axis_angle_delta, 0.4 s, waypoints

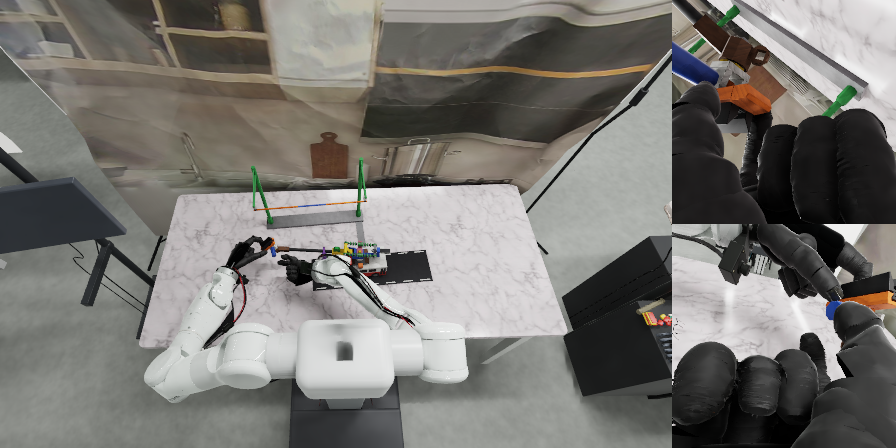R 414 221 166, 58 77 28, 17 -45 88, 25, tips 2 -144 198, -7 -165 187, -12 -132 120, 20 -127 119, 24 -145 107. L 464 294 164, 30 -95 -10, 93 31 -21, 34, tips -17 136 210, -9 172 196, -15 134 118, 3 130 110, 11 131 104. Camera -185 2 1382, 52 1 -85, -2 -100 -2

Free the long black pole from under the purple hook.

right position: -0.7 -0.7 0.9; rotation: -0.92 0.39 0.01 0.2; gripper: 2.8; thumb: 0.1 0.0 0.0; index: 0.0 0.0 0.0; ring: 0.0 0.0 0.0
left position: -0.3 0.6 0.2; rotation: 0.92 -0.27 -0.28 0.1; gripper: 3.8; thumb: -0.1 -0.1 0.0; index: -0.1 0.1 0.0; ring: 0.0 0.0 0.0
